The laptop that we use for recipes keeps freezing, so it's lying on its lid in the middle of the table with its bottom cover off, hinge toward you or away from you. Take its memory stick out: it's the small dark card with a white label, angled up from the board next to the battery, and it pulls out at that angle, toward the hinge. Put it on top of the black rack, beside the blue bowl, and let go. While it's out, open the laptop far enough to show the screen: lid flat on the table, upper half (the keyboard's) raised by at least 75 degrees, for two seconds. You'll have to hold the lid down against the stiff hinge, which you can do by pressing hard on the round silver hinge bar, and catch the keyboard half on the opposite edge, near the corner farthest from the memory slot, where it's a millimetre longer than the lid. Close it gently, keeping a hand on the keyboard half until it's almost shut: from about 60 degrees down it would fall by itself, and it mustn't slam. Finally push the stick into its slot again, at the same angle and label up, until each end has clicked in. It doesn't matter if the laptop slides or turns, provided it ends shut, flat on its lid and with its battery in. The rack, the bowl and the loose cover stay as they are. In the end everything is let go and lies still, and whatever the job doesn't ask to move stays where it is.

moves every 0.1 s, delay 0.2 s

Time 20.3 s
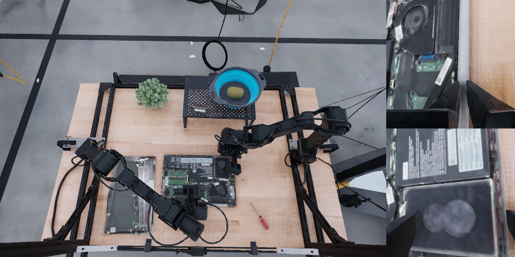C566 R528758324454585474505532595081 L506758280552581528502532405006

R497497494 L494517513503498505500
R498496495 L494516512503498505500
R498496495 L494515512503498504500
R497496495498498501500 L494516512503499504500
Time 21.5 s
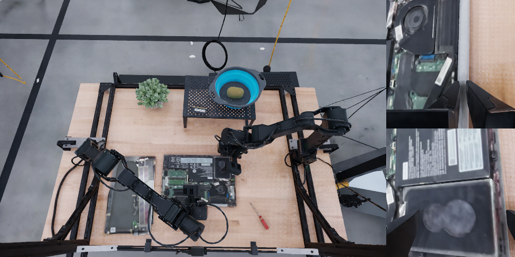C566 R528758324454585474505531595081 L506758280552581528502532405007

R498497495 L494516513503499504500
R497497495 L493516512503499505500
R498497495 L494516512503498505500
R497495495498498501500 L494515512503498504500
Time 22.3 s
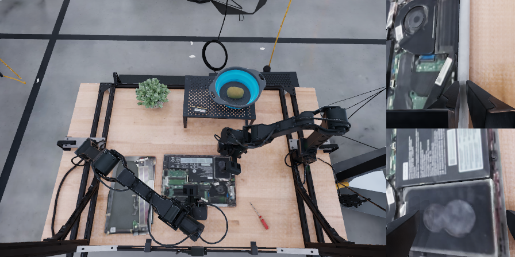C566 R528758324455585473506533594081 L506758280552581528502532405007

R494490494499498502500 L494515513503498504500
R495490494498498503500 L494515512503498504500
R495489494498498503500 L493516512503498505500
R496489494498498503500 L494516512503498505500
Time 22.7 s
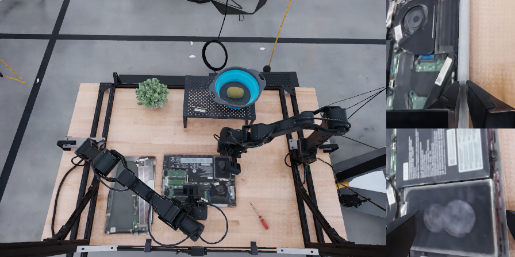C566 R528757324456586473506532594081 L506758280552581528502532405007

R496489494498498503500 L494515512503499504500
R496488494498498503500 L494516513503498504500
R496488494497498503500 L493516512503498505500
R496488494497498503500 L494516512503498505500
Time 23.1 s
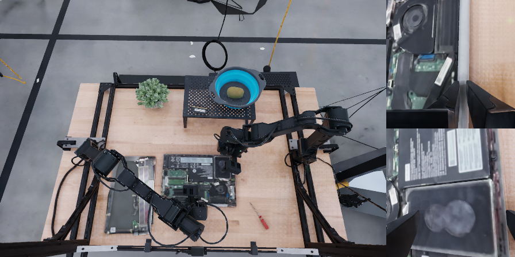C566 R528755324456585473506533594081 L506758280552581528502532405007

R496488494497498503500 L494515513503499505500
R497488493498498503500 L494516512503499505500
R497488494498498503500 L494517513503498505500
R496489494499498502500 L494516513503498504500
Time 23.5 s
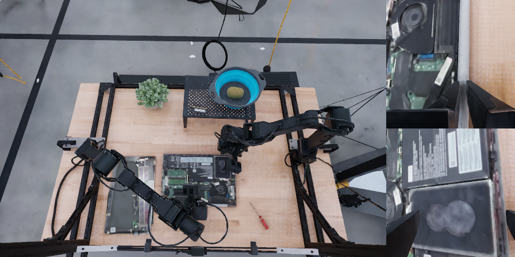C566 R528753324455585472506534594081 L506758280552581528502532405007

R496490493 L494516513503498504500
R497490492501498502500 L493516512503499505500
R497489493501498503500 L494516513504498505500
R497489493501498503500 L494515513504498504500
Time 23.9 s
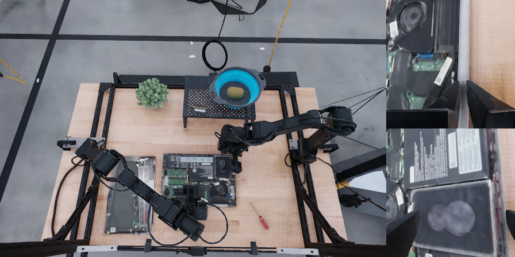C566 R528751324455585473506533594081 L506758280552581528502531405007

R497490493501498502500 L494516512503498504500
R497490492501498502500 L494516513503499505500
R497490492501498502500 L493516513503499505500
R497490493501498502500 L494516513503498505500
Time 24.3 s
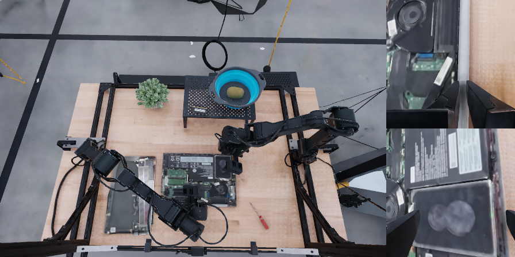C566 R528749324455586477506529596081 L506758280552581528502532405007

R496490493501498502500 L494516513503498505500
R497490492501498502500 L494515512503498504500
R497490492501498503500 L494516513503498504500
R497490493501498503500 L494516513503498505500
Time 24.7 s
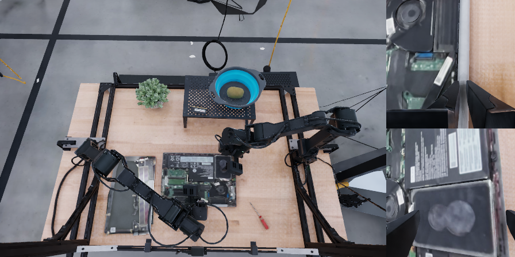C566 R528747323455587480506525597081 L506758280552581528501532405007

R497491493501498502500 L493516513504498505500
R497491492501498502500 L494516513503498504500
R497491492501498502500 L494515512503499504500
R497491492501498502500 L493516512503499505500
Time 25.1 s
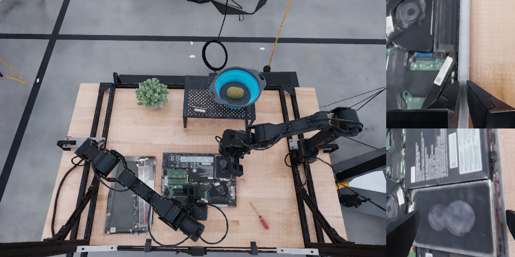C566 R528746323455588483506522597081 L506758280552581528502532405007

R498491492501498502500 L494516512503498505500
R497491493 L494516513503498504500
R497491492501498502500 L494516513503498504500
R498492492 L494516513503498505500
